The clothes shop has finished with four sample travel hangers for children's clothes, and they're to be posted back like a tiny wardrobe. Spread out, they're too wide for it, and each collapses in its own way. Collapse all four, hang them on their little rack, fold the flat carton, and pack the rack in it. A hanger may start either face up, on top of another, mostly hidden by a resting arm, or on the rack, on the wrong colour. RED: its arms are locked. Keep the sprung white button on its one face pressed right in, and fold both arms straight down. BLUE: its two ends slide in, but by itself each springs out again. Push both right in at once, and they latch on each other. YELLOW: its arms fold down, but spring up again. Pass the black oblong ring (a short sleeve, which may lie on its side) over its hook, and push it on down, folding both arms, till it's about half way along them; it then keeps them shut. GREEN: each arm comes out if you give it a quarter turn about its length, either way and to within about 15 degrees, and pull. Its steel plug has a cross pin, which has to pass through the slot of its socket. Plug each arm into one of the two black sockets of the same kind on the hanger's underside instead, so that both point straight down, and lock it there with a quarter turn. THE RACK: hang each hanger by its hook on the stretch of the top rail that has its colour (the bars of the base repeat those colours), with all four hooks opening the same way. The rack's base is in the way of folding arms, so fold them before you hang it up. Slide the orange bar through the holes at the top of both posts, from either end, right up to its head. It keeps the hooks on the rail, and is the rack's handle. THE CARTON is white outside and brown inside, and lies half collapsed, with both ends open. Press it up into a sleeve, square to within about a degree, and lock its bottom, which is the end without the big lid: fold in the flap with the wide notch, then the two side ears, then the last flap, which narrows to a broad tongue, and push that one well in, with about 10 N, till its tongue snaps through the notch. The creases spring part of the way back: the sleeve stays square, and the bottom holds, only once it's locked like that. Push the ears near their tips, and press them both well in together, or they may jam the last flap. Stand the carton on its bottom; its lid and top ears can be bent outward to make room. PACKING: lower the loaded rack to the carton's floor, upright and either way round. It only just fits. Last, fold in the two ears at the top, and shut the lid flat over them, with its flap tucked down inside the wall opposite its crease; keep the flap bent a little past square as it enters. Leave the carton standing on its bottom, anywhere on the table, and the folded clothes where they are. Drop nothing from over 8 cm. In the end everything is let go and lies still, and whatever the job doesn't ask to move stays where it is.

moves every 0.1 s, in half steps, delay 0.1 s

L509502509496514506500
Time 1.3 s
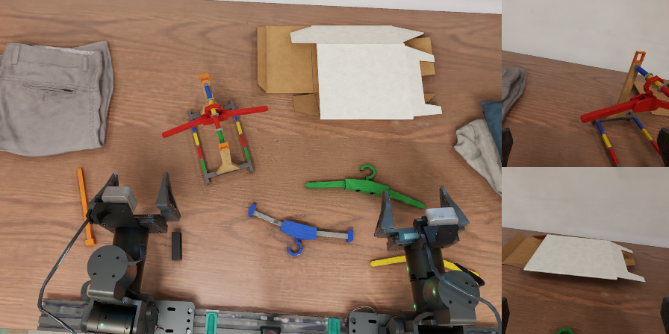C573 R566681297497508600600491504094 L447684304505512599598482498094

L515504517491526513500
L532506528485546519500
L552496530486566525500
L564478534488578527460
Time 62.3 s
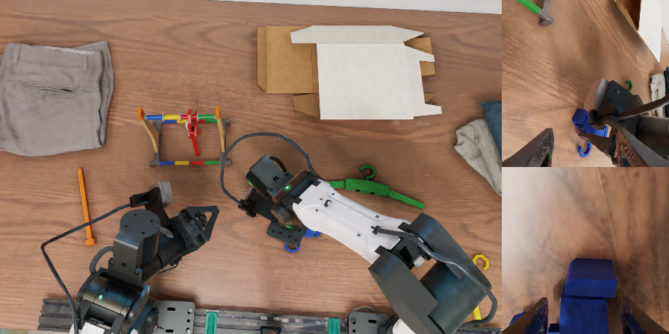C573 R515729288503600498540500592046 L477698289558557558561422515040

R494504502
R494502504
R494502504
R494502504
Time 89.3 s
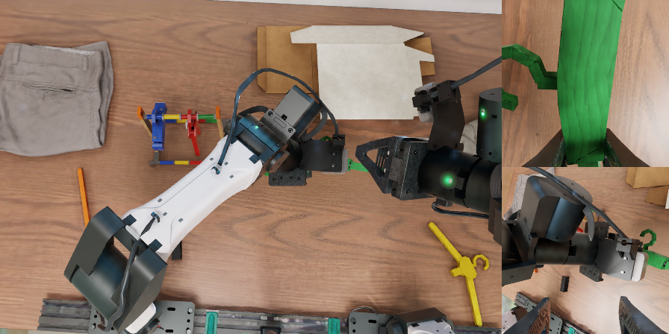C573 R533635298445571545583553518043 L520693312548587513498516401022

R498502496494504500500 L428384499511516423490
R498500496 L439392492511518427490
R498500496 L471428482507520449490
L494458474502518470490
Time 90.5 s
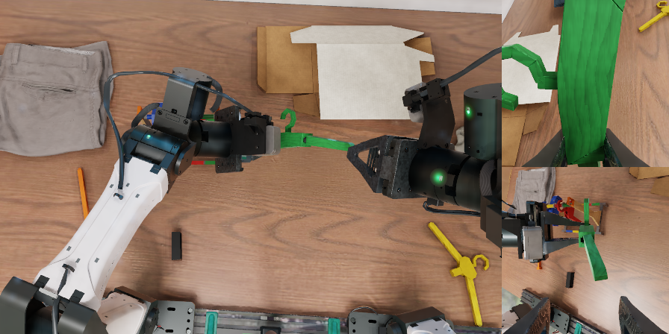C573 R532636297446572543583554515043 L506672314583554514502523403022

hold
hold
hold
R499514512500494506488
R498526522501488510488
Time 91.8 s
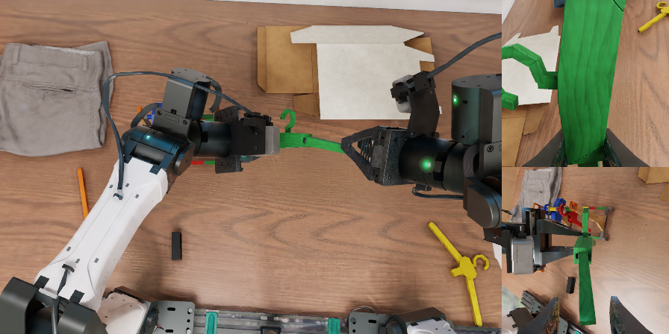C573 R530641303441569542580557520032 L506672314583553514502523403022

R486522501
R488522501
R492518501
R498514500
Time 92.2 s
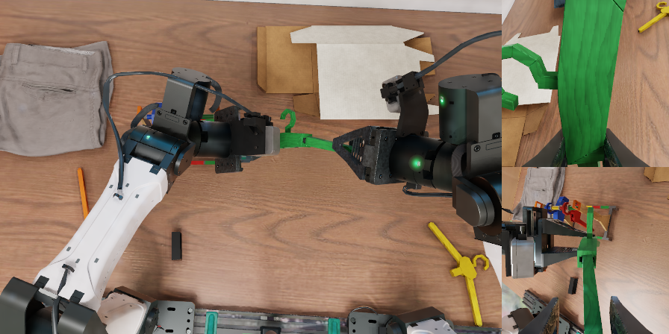C573 R527642303439568541579558521032 L506672314583553514502523403022

R500514500
R500514500
R502514500
R502514500
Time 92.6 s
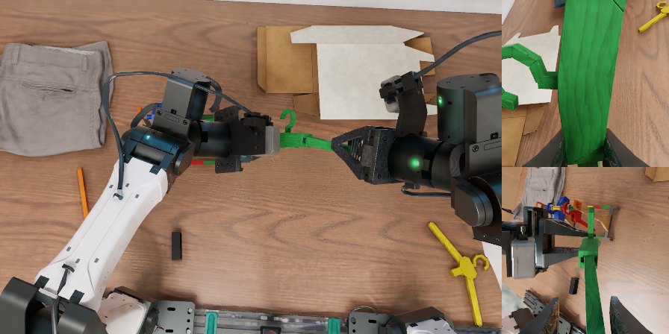C573 R527643303439568541579558520032 L506672314583554515502523403022

R502510498
hold
hold
R502496498
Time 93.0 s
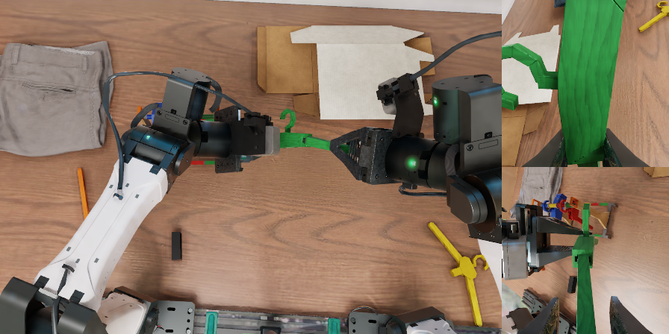C573 R527645303440569539579558519032 L506672314583554515502523403021

R500494498
R500496500
hold
hold
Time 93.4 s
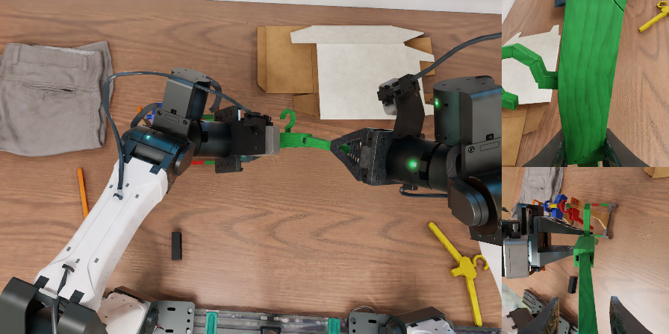C573 R527644303440569540579558520032 L506672314583554515502523403021

R500498500500500500467
R500498500500500500467
R500498500500500500490
R500498500500500500490
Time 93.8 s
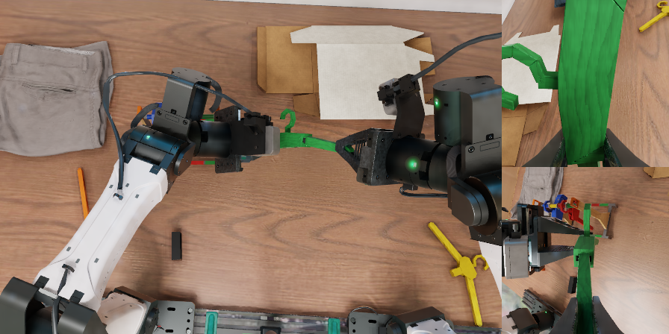C573 R527644303440569540579558520011 L506672314583554515502523403021

R500498500500500500490
R498498500521474483490
R498496500542450467490
R496496500559430452490
R494496500568420445490
R494496500572414441490
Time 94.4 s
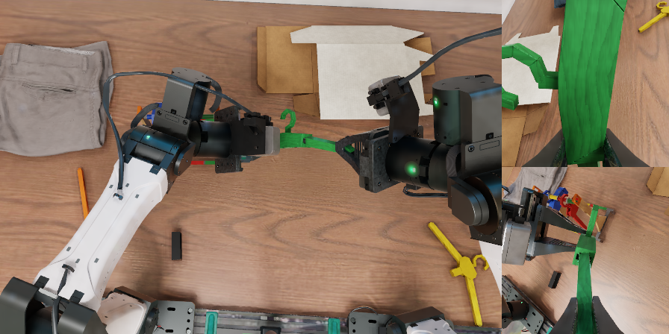C573 R527644303441570540579541545011 L506672314583553514502523403021

R494496498574410439490
R494496498574410439490
R494498498574408439490
R494498498574408439490
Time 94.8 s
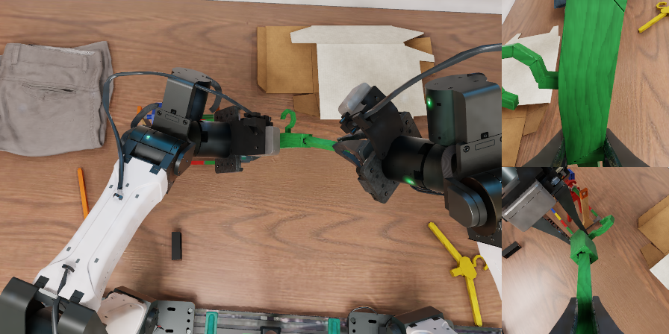C573 R526643303444572541558498582011 L506672314583553514502523403021

R494496500574408437490
R494498500553434454490
R496500500532458472490
R500496500515478485490
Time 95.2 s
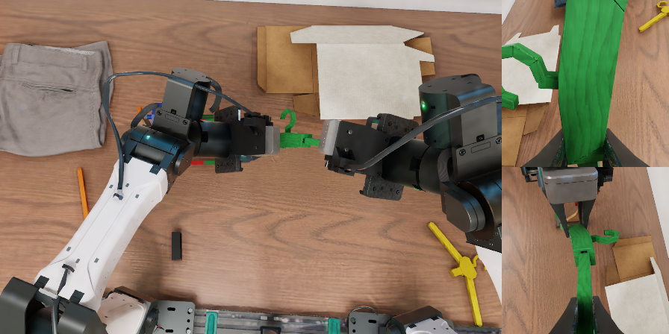C573 R525643302447573543519461590010 L506672314583554515502523403021

R502492496507488491490
R509482491504492496490
R517474487502494498490
R519468481
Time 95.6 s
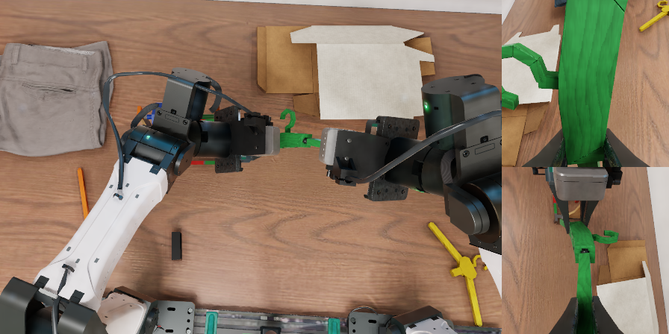C573 R526641301448574543512456589010 L506672314583554515502523403021

R519464481
R509472489502494502490
R502482498502494502490
R493504484512504505490
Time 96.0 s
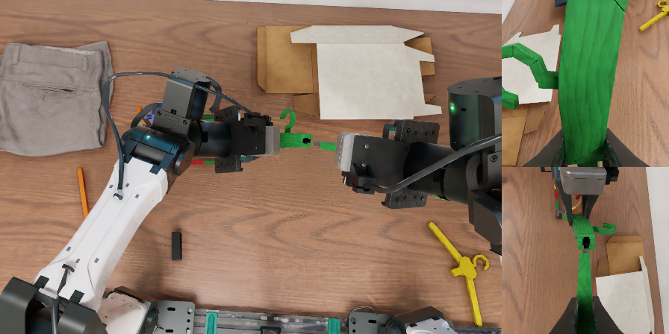C573 R530637298449574543511455589010 L506672314583554515502523403021

R488516471525514508490
R494522470525524512490 L500496500474486500490
R503522482521532515490 L500494500446472498490
R508524522501530512490 L502490504421456495490
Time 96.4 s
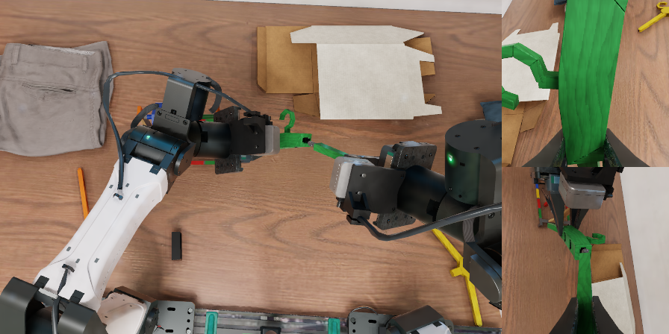C573 R528636295447561558517440578010 L506673313582555514505516401021

R507532546484524507490 L507480516411448494490
R492534565484520507490 L507482516403442495490
R477542576488520507490 L509484515399440495490
R471554550501526508490 L507486514418450496490
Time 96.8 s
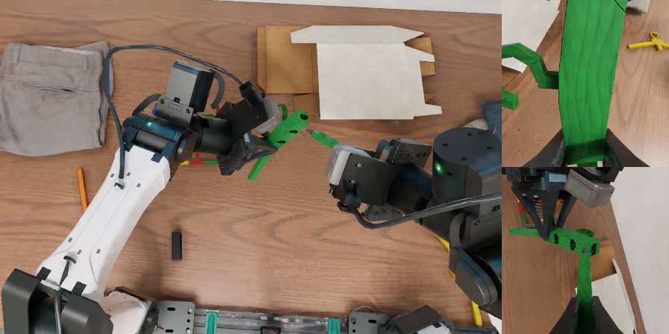C573 R526639301450558564529442576010 L505672313580559508530473409021

R471564518510530505490 L507486514437462494490
R488552499506526502490 L507488510462476497490
R510526499502522500490 L507488508478488496490
R517508509500518500490 L507488508490494497490
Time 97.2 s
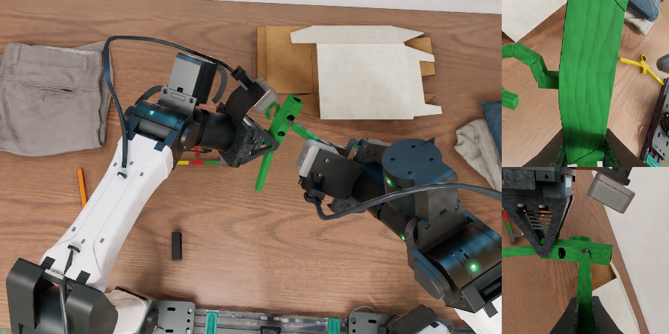C573 R521646305453554570537439570010 L506672314579561506546447429021

R508508505500510500490 L507490508496498496490
R504510504 L507488508
R502510502 L506490506
R500508500 L506490506
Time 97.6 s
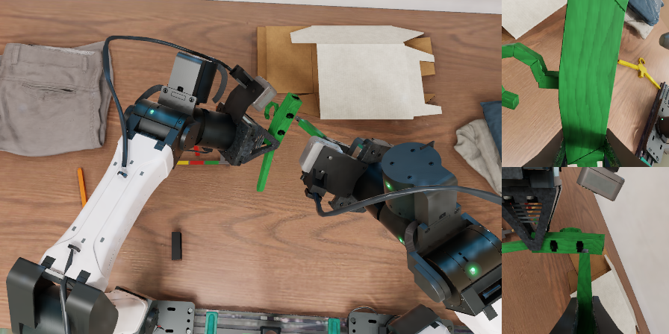C573 R522647305457553573540439568010 L506671314579561506547445431021

L504494502
L504496502
hold
hold
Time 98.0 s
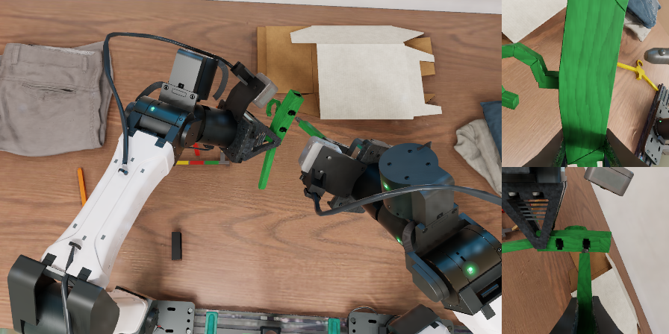C573 R522647306458553573541439568010 L506670315580560505547444431021

hold
hold
R498502504
R495506508502500500490
R495510510502502500490
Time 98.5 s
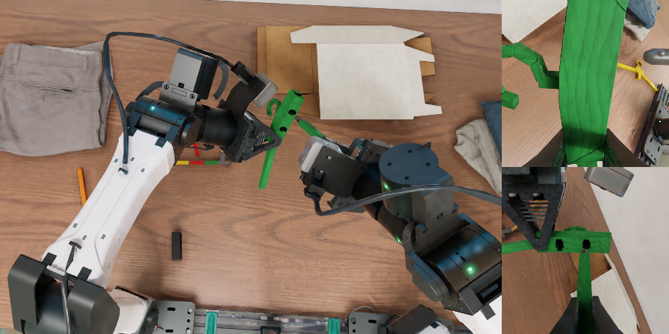C573 R522647306458553574541439567010 L506670315580560505546444431021

R495514512502502500490
R497512510
R498510506
R498508504
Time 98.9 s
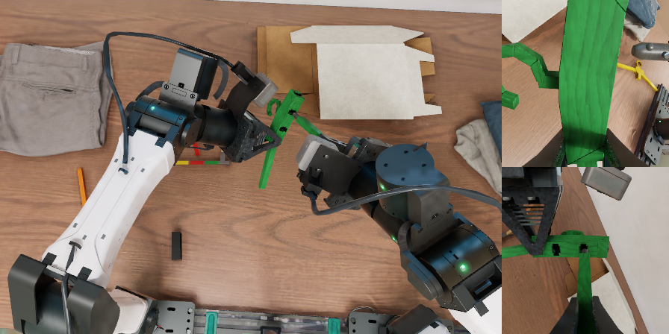C573 R521648307458551575542438566010 L506670315580560505546444431021

R498508504
R498508504
R498508504
R498506502
R500504502
hold
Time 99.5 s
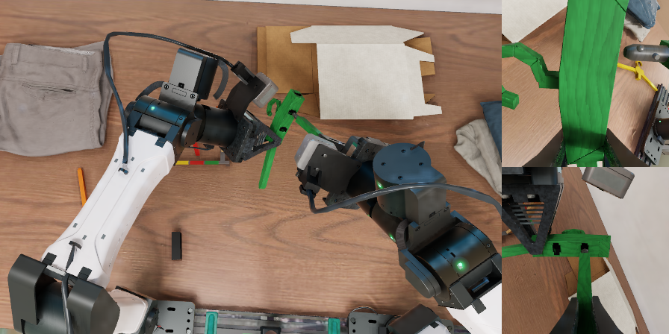C573 R521649307458551575542438566010 L506670315580560505546444431021

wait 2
R500502502
R502502504
R500504504
R498504506
R498504506
R498504506
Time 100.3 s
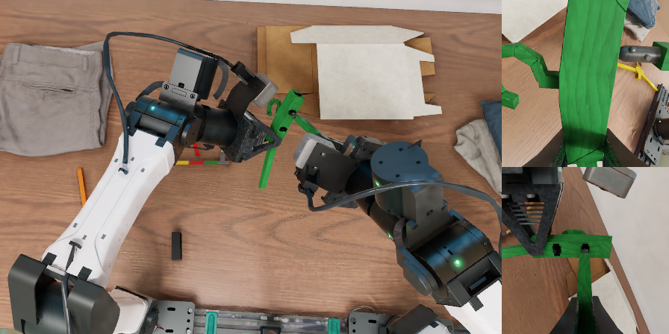C573 R521649308458552575542438566010 L506670315580560505546444431021

R498504506
R499504508
R497508512
R495508514
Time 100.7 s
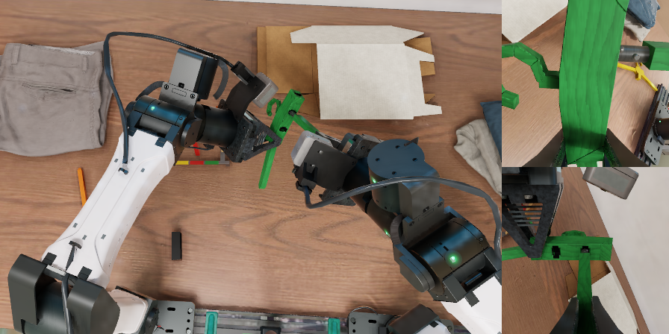C573 R520650309458551575542438566010 L506670315580560505546444431021

R497508510
R495508512
R495508514 L500496496
R495508514 L500498498
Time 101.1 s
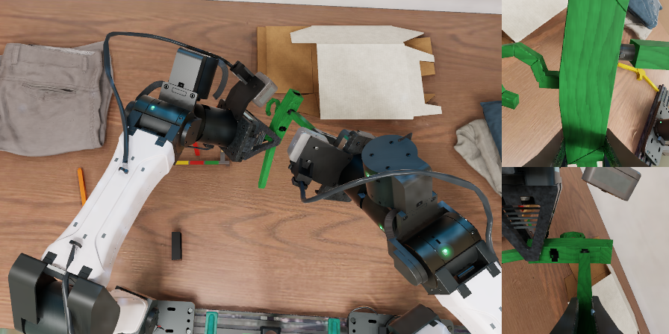C573 R519651311458552575542438566010 L506671315579560506547444432021

R497508512
R498504506
R500502504
R500502504
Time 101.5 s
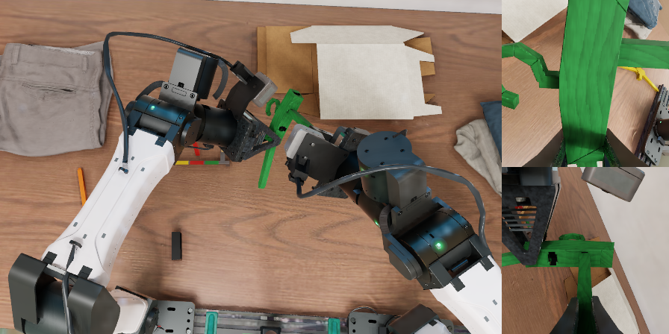C573 R518652312459552575542438566010 L506671315579560505547444432021

R500502504
R498502504
hold
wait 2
L502498496
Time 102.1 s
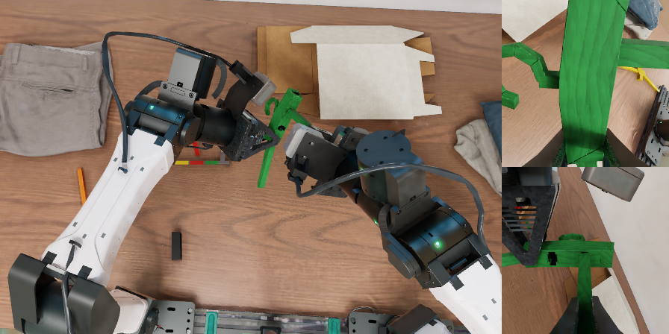C573 R518652312458551575542438566010 L506671315579561506548444432021

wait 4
R502500500480522533491
R502500500461544569491
R500500500445564598491
R502500500436574615491
R502500500430580621491 L502498496
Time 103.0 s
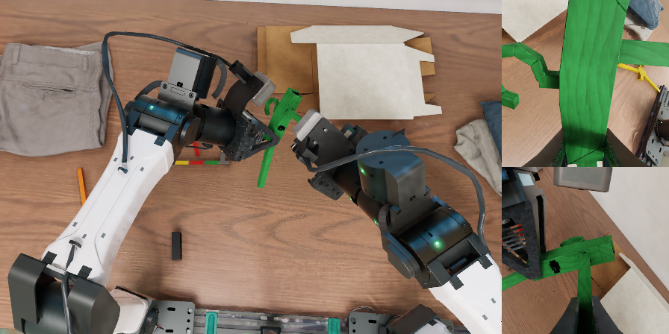C573 R518652313458552575569465563010 L506671316579561506548444432021

R500500500428582625491 L502498496
R500500500429584627491 L502498496
R500498500429584627491 L502498496
R500498500448560592491 L502498496
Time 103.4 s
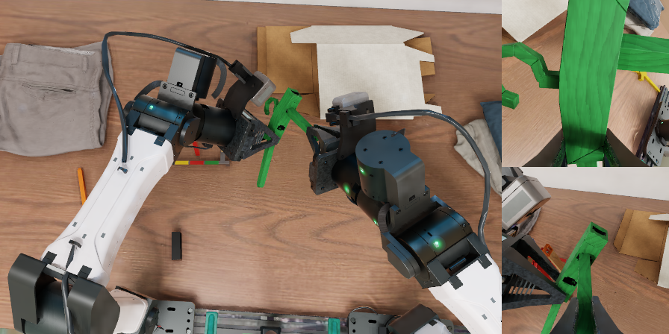C573 R519652313457552574590530531010 L506671316579561506548444432021

R500498500468538558491 L502498496
R500498500484520529515 L502498496
R498498498491510517515 L502498496
R498498498495506508511
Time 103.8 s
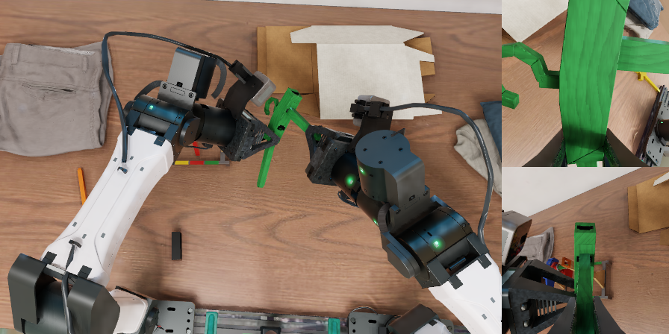C573 R519653313457552574581559506018 L506670315580560505546444431021

R500492496498504506500 L493510509498496504490
R502492498 L491518513497492508490
R504492498 L491518513497492508490
R511482483 L491518513497492508490
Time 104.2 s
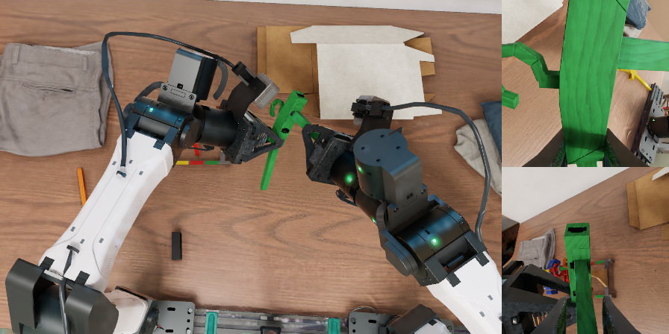C573 R518653313457552574579561502024 L507668314582558504543444429021

R520472469 L491516513496494506490
R527460456 L495514508496496504490
R527448454506500502500 L496512506496496504490
R507470449520510503500 L498508506496496502490
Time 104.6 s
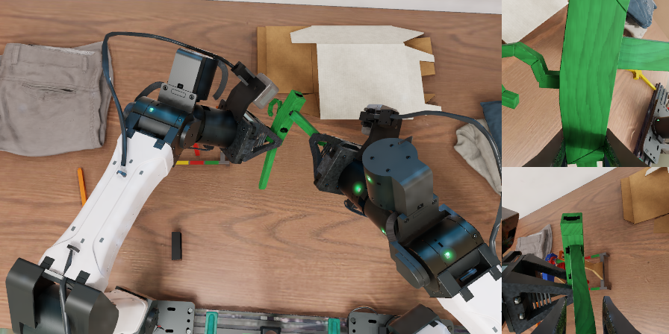C573 R522653308458554573580560501024 L507669314580559505545445430021

R486490445534518504500 L498506504
R489506455520518501516 L499494514468480500490
R510510477500520496516 L500482526440462502490
R523480506486512497508 L501464542422446501490
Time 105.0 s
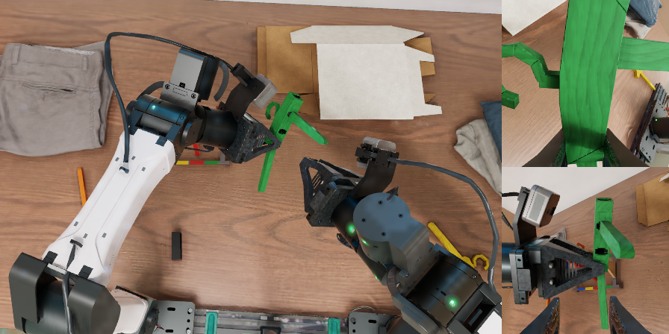C573 R518651299458545579578562507035 L506672314578562502550439439021

R519452515480500501500 L502448552420438500490
R501436538482494507500 L501446550418434500490
R482448551483490509500 L501450550414434500490
R467470542484490505500 L503452548412432498490
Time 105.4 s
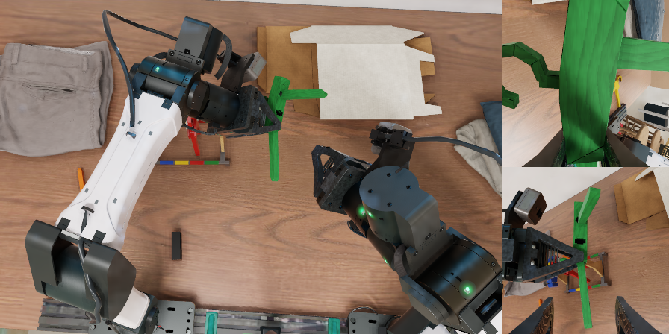C573 R522646303463554576579561494039 L506667320575566496565425489021

R464478531486492503500 L503452548412432498490
R468478498504502502500 L504456536430444497490
R472480478518514503500 L506460528449458493490
R484484477518514501500 L505468516471474492490
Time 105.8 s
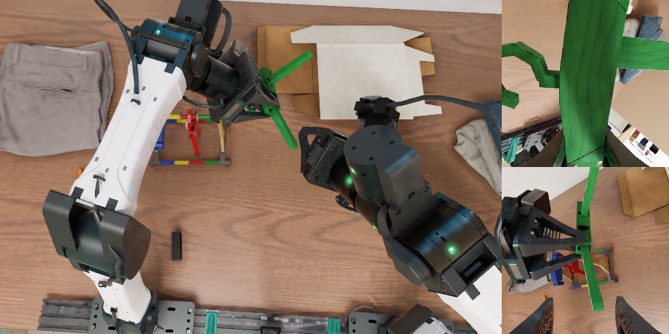C573 R516645307461558571579561493039 L506664327574566493563434540021

R509494489512516499500 L505472510485486493490
R518494503508514497500 L504476506493494492490
R512496501504508498500 L504478506499498492490
R508496497 L504478506501498492490
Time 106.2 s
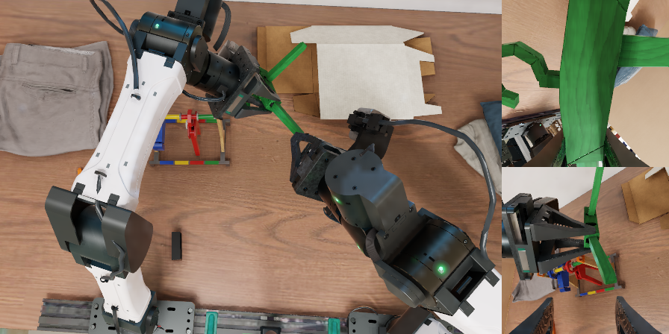C573 R515644305465554576578562492039 L506663328575566492559438552021

R506496498 L504480506502500494490
R504496498 L504482504
R504498496 L502488504
L500496502
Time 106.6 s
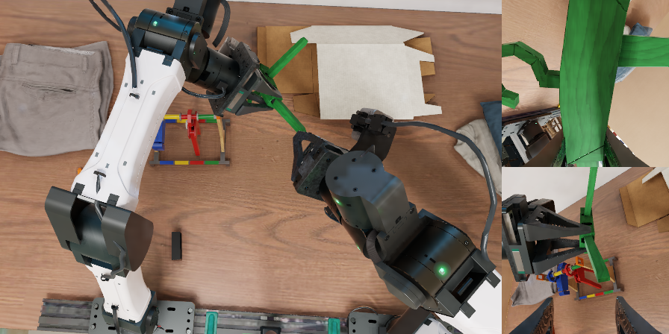C573 R516644305467553578578562491039 L506660328577564493557437552021

hold
hold
hold
hold
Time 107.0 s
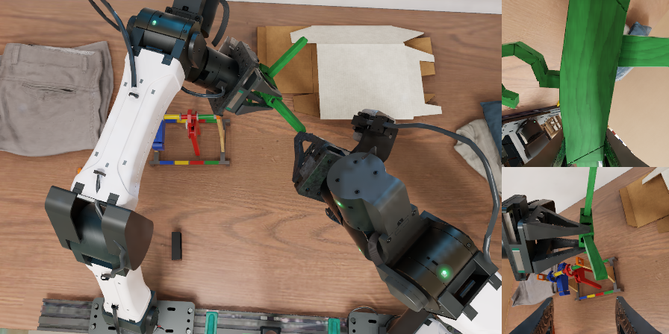C573 R516643305467553578578562491039 L506660328577563493557437552021

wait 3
R499520516504492506492
R500532530507488512492
R500536528505486510500
R492528525500486506500
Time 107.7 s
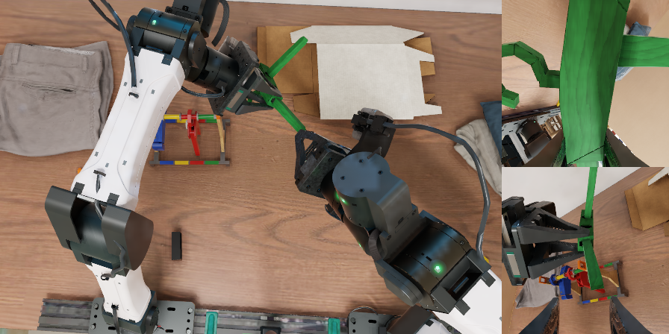C573 R516647308464550579576565494032 L506660328577563493557437552021

R486516523500488506500
R484510523500492504500
R487516519498494502500
R487518521
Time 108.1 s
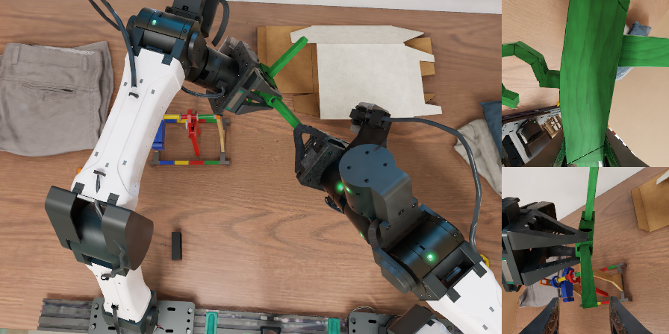C573 R515649311460548578574567497032 L506660328577563493557437552021

R489516521
R488514523
R490516523
R490516523
